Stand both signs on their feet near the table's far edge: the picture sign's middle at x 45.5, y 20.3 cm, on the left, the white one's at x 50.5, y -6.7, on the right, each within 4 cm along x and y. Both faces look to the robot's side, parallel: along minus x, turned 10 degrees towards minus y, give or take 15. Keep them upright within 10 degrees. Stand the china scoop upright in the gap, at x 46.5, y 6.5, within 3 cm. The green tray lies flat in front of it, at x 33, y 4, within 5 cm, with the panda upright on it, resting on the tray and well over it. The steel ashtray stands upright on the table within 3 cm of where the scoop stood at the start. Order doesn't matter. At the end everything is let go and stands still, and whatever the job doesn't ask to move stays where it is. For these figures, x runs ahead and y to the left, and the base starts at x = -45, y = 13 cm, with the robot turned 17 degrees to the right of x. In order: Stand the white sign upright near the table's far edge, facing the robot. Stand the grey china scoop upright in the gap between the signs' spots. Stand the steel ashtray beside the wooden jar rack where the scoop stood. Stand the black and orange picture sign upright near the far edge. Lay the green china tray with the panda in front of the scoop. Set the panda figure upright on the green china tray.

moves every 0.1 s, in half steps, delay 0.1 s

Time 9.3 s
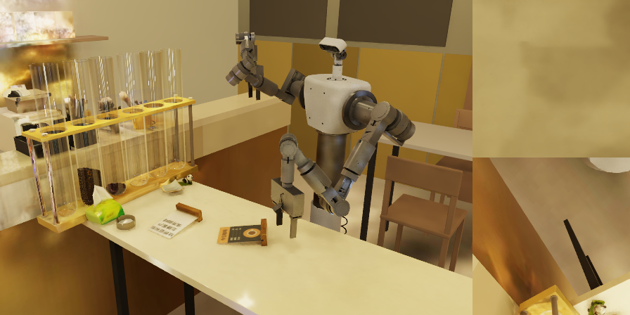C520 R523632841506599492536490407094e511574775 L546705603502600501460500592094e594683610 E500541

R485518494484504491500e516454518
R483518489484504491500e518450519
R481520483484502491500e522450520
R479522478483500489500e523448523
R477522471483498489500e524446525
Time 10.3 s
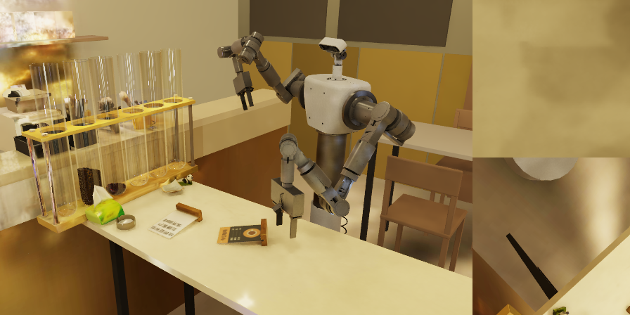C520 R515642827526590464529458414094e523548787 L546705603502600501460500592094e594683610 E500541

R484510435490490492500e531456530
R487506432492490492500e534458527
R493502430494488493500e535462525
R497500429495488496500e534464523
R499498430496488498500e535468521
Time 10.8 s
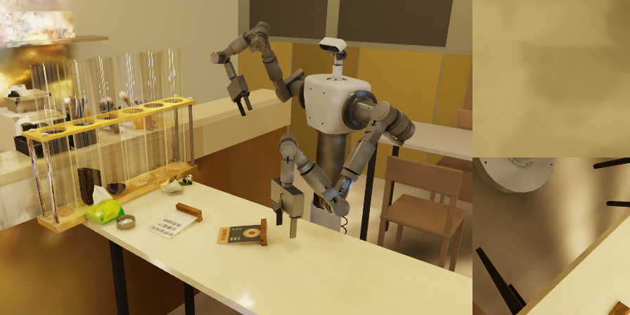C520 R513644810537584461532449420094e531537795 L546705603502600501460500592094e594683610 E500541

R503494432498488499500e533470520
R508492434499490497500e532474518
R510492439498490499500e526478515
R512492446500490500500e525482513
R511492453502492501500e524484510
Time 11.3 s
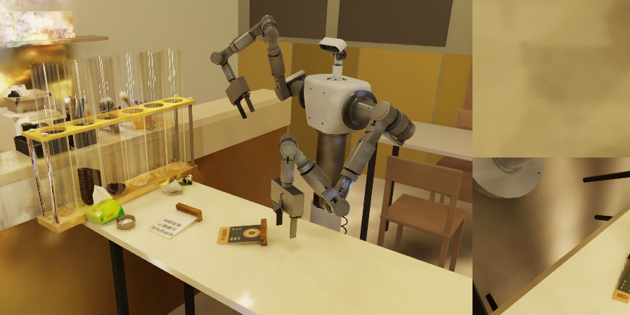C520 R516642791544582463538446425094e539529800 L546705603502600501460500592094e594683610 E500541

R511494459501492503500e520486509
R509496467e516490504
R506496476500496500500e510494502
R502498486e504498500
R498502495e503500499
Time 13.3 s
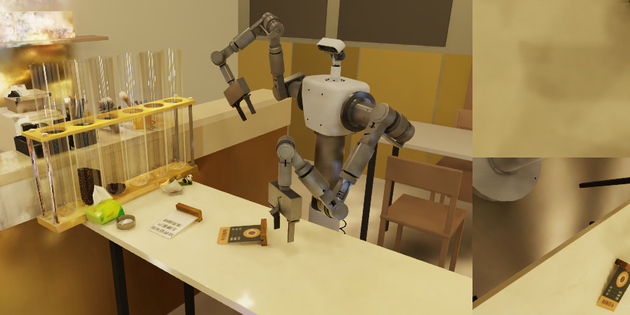C520 R515641776545582466542446427094e539526795 L543705595502600501460500592094e591683603 E500541

B514513503
B514513503
B514513503
B515513503
B515513503
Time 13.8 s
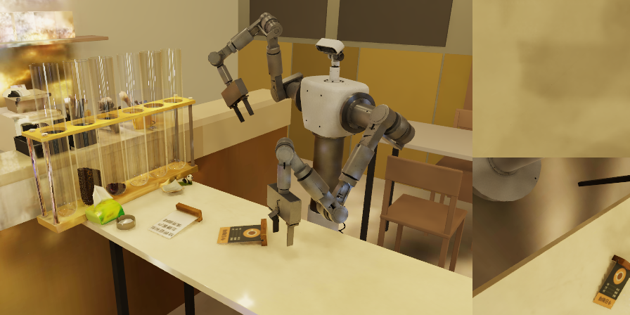C520 R513641770546582466542446427094e536526788 L542705589502600501459500591094e590683597 E500541

B515513503
B514512503
B514512504
B514512503
B514513503
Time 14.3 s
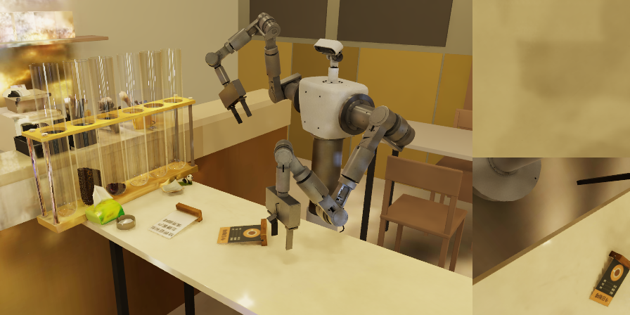C520 R509641763546582467543446427094e533526782 L540705583502600501459500591094e588683591 E500541

B515513503
B515513503
B515513503
B515513503
B514513504
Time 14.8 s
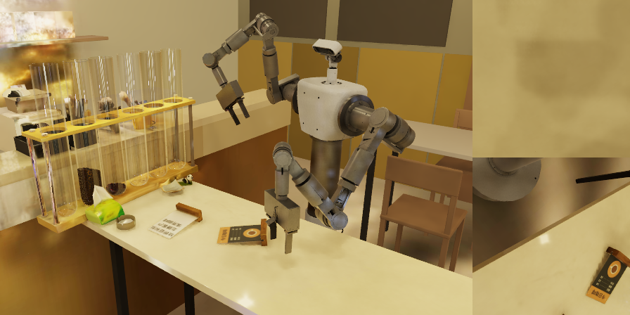C520 R507641757546582467543446428094e530526775 L538705576502600501458500591094e586683585 E500541

B514513503
B514512503
B514512503
B515512503
B515513504
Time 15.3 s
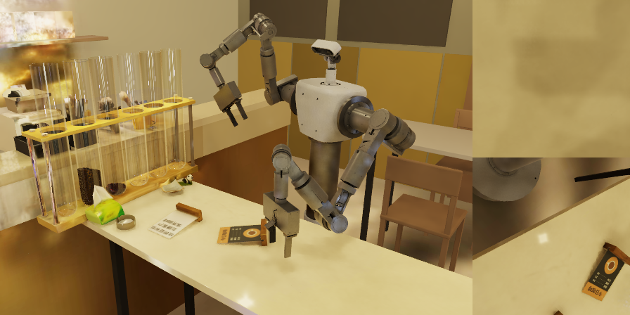C520 R504641750546582467544446428094e527526769 L537705570502600501457500590094e585683579 E500541

B515513503
B515513503
B514513503
B514513503
B514513503
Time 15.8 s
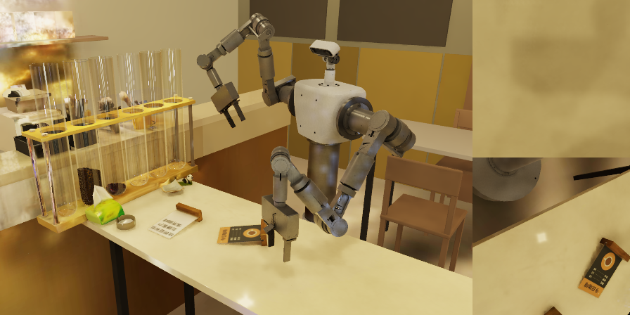C520 R501641744547582468545446428094e524526763 L536705564502600501457500590094e584683573 E500541

B514512503
B515512504
B515512503
B515513503
B515513503
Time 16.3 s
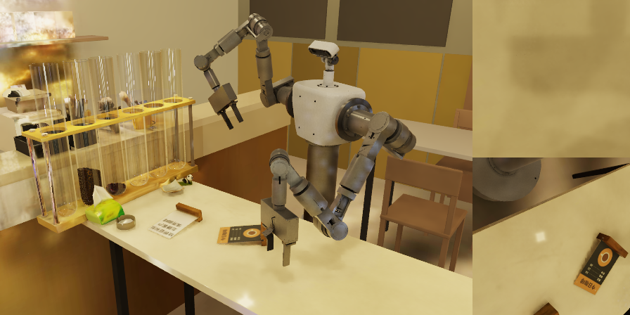C520 R499641738547582468545446429094e522526757 L535705558502600501456500590094e582683568 E500541

B514513503
B514513504
B514513503
B514513503
B515512503
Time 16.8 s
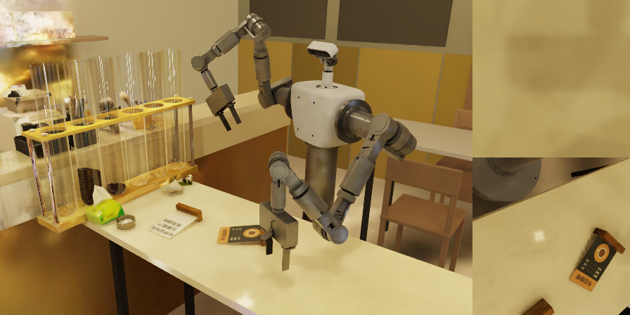C520 R496641731547582468546446429094e519526751 L534705552502600501455500589094e581683562 E500541

B515512503
B515512503
B515513503
B514513503
B514513504
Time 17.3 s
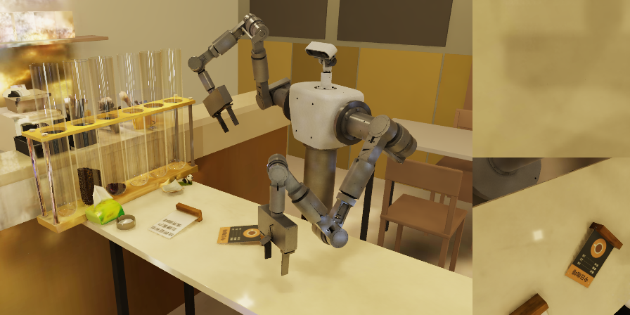C520 R494641725547582469546446429094e517526745 L532705546502600501455500589094e580683556 E500541

B514513504
B514512503
B515512503
B511509502
B507506502
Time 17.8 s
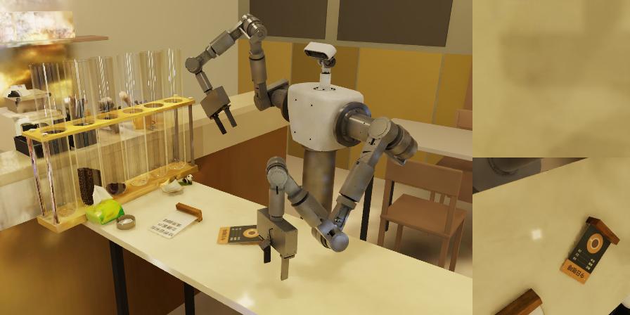C520 R491641718548582469547446430094e514526739 L531705539502600501454500589094e579683551 E500541

hold
hold
hold
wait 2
L494500504e498500499
L475502514503502504500e496496500
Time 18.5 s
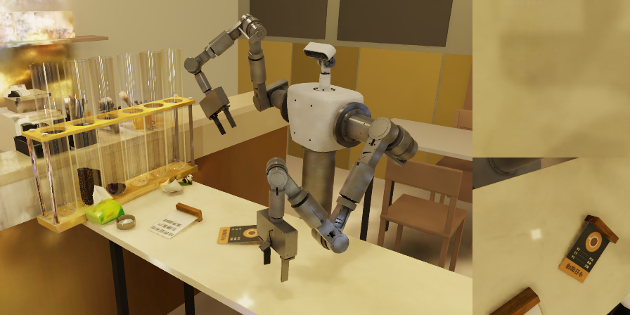C520 R491641717548582469547446430094e513526737 L531705538502600501454500589094e578682549 E500541

L450506533507506508500e490494502
L426510552512508513500e487492504
L408510574514508516500e481490506
L396508595519508516500e476486508
L390506615525510517500e471482508
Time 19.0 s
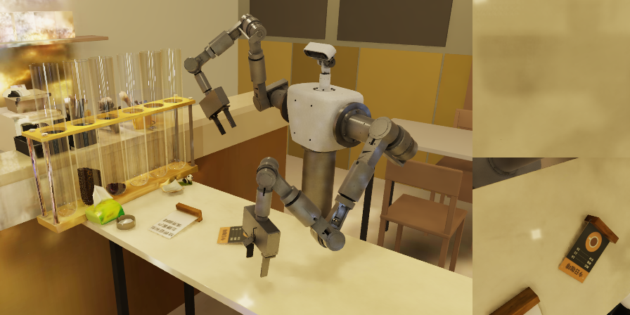C520 R491641717548582469547446430094e513526737 L511707555491599513460485590094e574680550 E500541

L391500635529508517500e470482510
L396494651533504515500e470480511
L401490663539502511500e468476510
L412484668541498507500e468476510
L422476667541494503500e469476513
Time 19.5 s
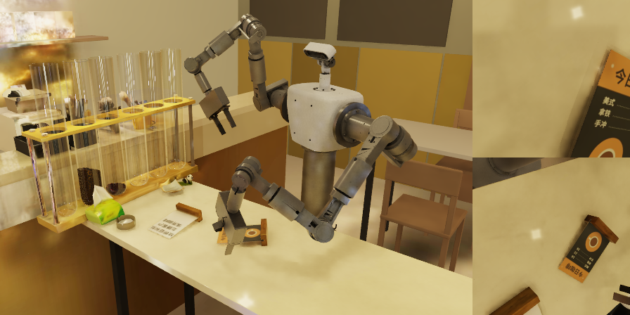C520 R491641717548582469547446430094e513526737 L486706591480589541465455582094e567675553 E500541

L432472660542492501500e468476515
L439468651542488497500e471476512
L446468636539486493500e473476513
L450468620538484492500e475478514
L453470602534482490500e478480513
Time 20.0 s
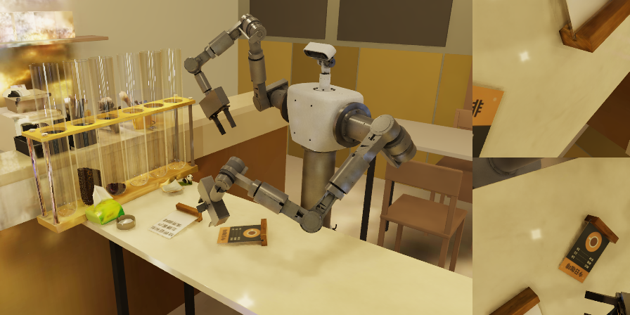C520 R491641717548582469547446430094e513526737 L467698634475566571455427552094e559668556 E500541

L456474581530482489500e478480511
L463478564525484490500e481482511
L468484549520486492500e485486508
L476490533514490494500e489488508
L486494518506494496500e493492505
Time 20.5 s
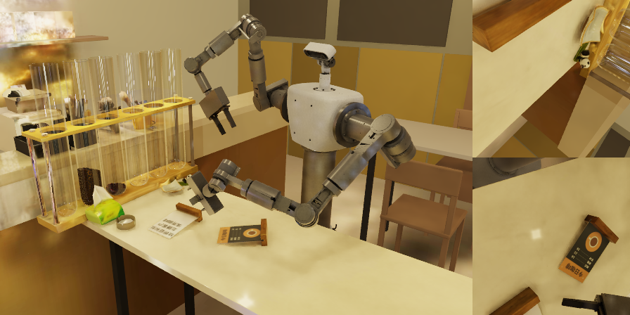C520 R491641717548582469547446430094e513526737 L458693650469552580443423528094e555664559 E500541

L495498506e496496503
hold
hold
hold
hold
L498512499500500500488
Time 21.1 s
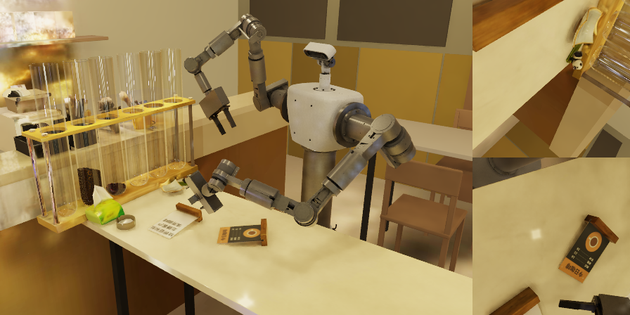C520 R491641717548582469547446430094e513526737 L457692650469552580442423527094e554664559 E500541

L496522495500500500488
L496526494
L496528495501498498477
L496528495501498498477
L496528494500498500491
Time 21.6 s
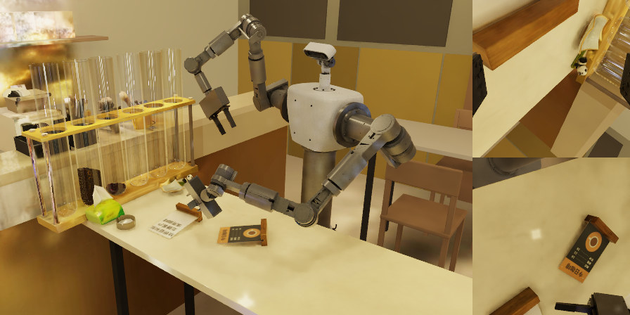C520 R491641717548582469547446430094e513526737 L456699649468552579442423527063e555665560 E500541

L496528494
L496528495
L497520496
L497520496500498500480
L496526495500496500480
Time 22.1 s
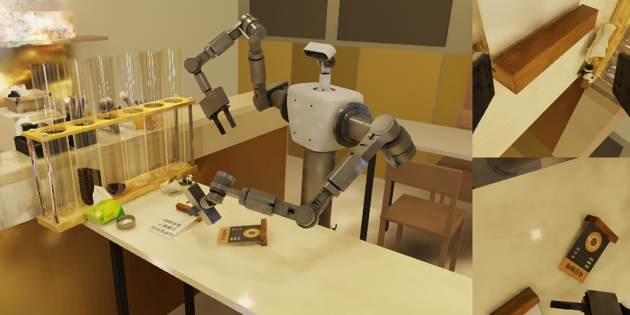C520 R491641717548582469547446430094e513526737 L455705648467552579442423526048e556668562 E500541

L496530494500498500493
L496528494
L496524495
L496524495500498500490
L496526495500496500490
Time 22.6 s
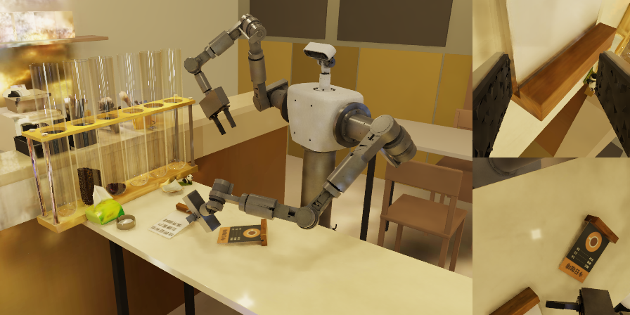C520 R491641717548582469547446430094e513526737 L454712646466552578441423526036e556670564 E500541

L499518497
L495512509
L488512519
L489508517
L493506514
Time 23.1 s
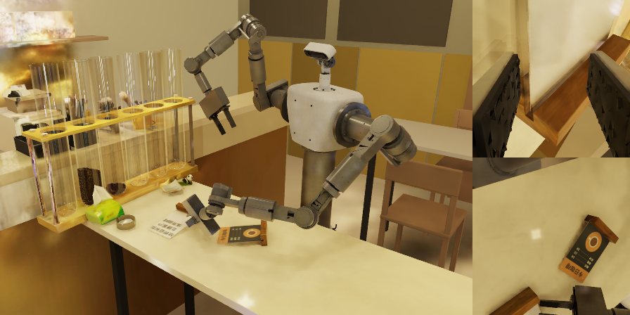C520 R491641717548582469547446430094e513526737 L453716649466552578441423525033e556671567 E500541

L493508514
L492508516
L493506514
L496504507500500500467e492490503
L499502502500500500467e496492495
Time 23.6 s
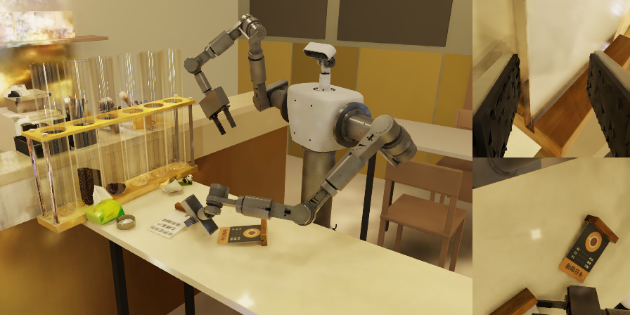C520 R491641717548582469547446430094e513526737 L451718652465552578441423525015e554670570 E500541

L498500499500500500485
L500500500501500498486
L500500500502500496487
L500502500501498498487
hold
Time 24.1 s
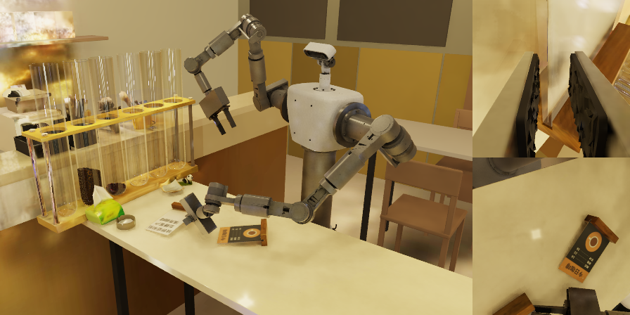C520 R491641717548582469547446430094e513526737 L450716653465551578443422525014e553668570 E500541

hold
L495478504502500501490
L489456508504500505490
L487428507509500513490
L490408506514500521488
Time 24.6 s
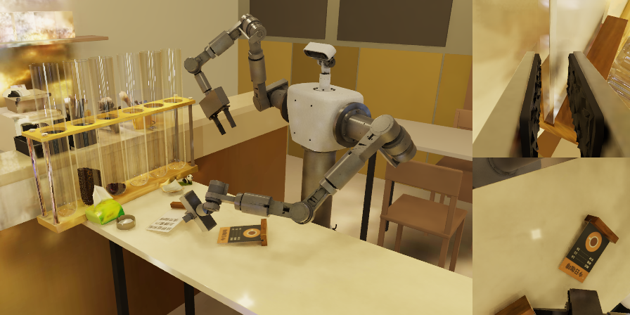C520 R491641717548582469547446430094e513526737 L449709654463547580444420522009e554669567 E500541

L514408480513504522491
L537414458511508519494
L553428444505512512494e533496427
L559434438502512505494
L560438434500512504494
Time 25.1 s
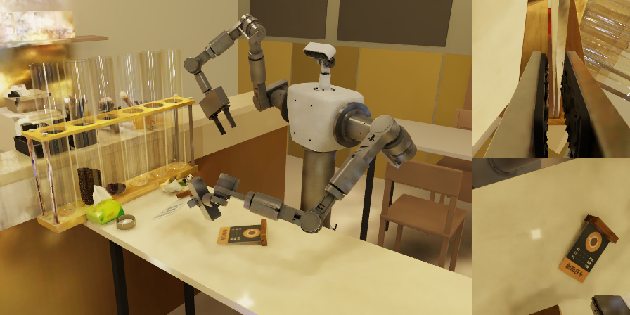C520 R491641717548582469547446430094e513526737 L457689646464536586454413517006e560670556 E500541

L562438435500514504494
L563436433500514504494
L560434434500512504494
L560436434500512504494
L562436435500512504494
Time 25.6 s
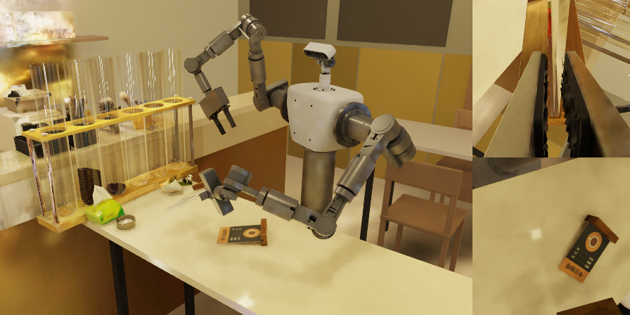C520 R491641717548582469547446430094e513526737 L475671626475535590457412522006e569663538 E500541

L562436435500512504494
L562436435502512505494
L562436435502512505494
L562436435500514504494
L558440440499512506494
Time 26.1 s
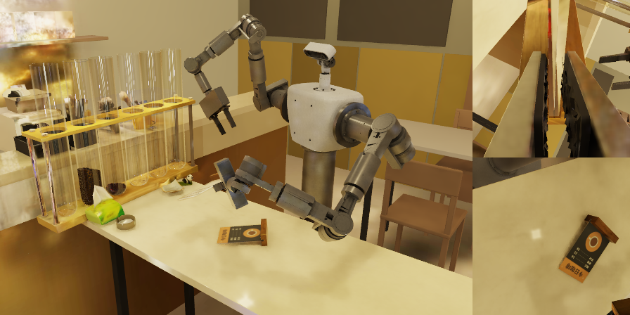C520 R491641717548582469547446430094e513526737 L492654609485533593461412525006e576655526 E500541

L553444444500510504494
L539460459500508504494
L525472472500506504494
L514486487
L504494497
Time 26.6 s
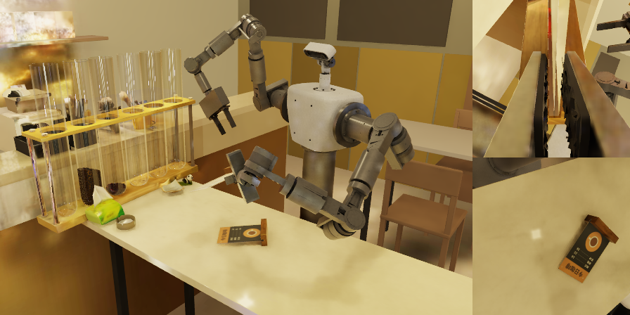C520 R491641717548582469547446430094e513527737 L501645599490533594463411527006e580649520 E500541

hold
hold
R492506503504500502500e496504495
R467528512513498500500e471518483
R435556523527496500500e438542468
R407582529537494503500e414564454
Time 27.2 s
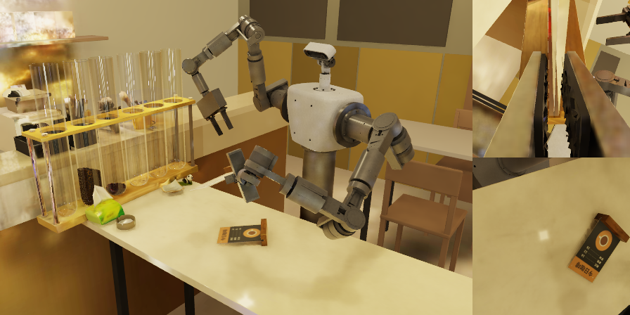C520 R483646719547586478548454425094e506532733 L501645599490533594464411527006e580649519 E500541

R385604531542492506500e399586447
R369622532546490507500e390610442
R362634529546490510500e394628444
R365642523544492516500e405638449
R376642515537492519500e421640457
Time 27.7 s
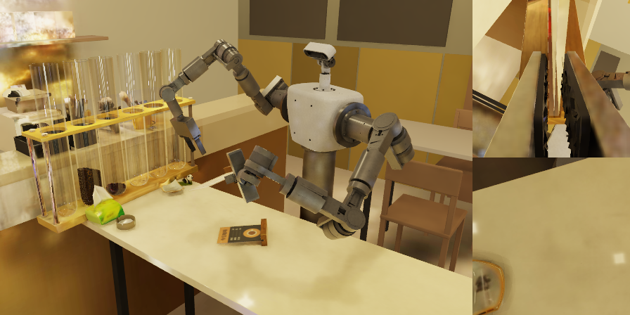C520 R448677727538591518556493417094e482558720 L501645599490533594464411527006e580649519 E500541

R393634508531492518500e437636466
R413616503523492516500e453620474
R439590500516494513500e471594483
R467554499510498507500e484556492
R489522499e495522497
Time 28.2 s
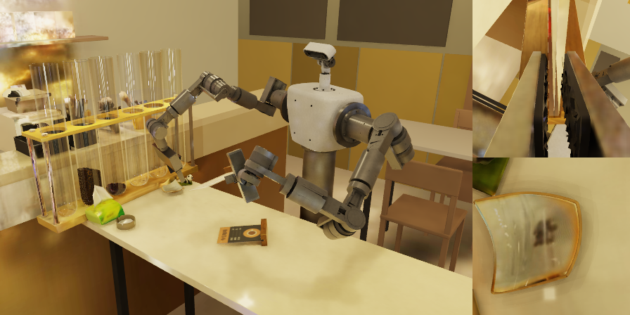C520 R427704727524589538559517421094e470585714 L501645599490533594465411527006e580649519 E500541

R497504501
hold
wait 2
R495510506496502498500
R489518512494504495500
R493514510496504494500
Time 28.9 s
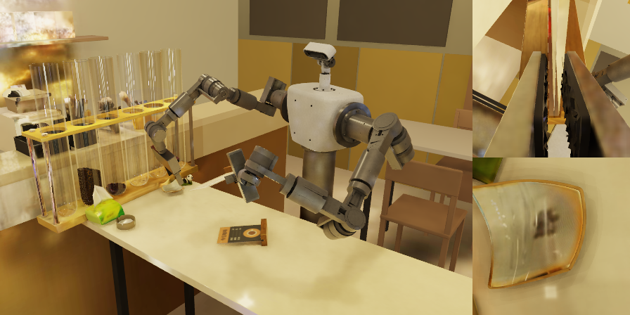C520 R425706728525590535558515420094e467588716 L501645599490533594465411527006e580649519 E500541

R495516511496504494500e462510548
R491520513495504493500e457512559
R487520516495506493500
R488522514495506493500
R495516509496502495500
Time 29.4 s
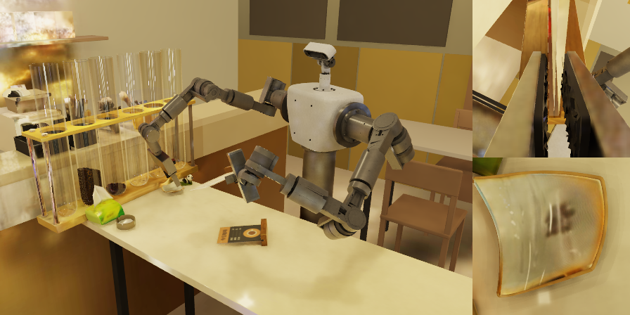C520 R423710731532590530556508417094e459593726 L501645599490533594464411527006e580649519 E500541

R499518506e483512525
R498524504499502497500e482518527
R497528505
R500520504
R502518501
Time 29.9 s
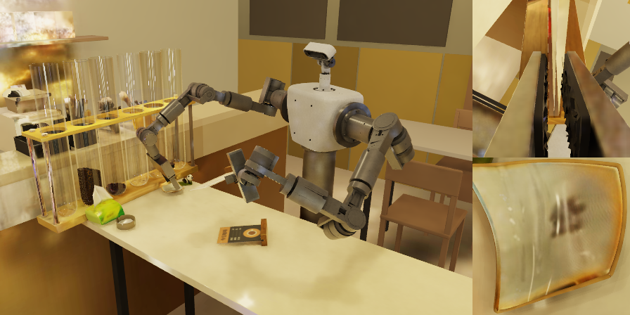C520 R423716732535589529555506417094e455598731 L501645599490533594464411527006e580649519 E500541

R500522500
R500520500e490514515
R500516500e488510519
R499508502498500499460
R502502501498500499460
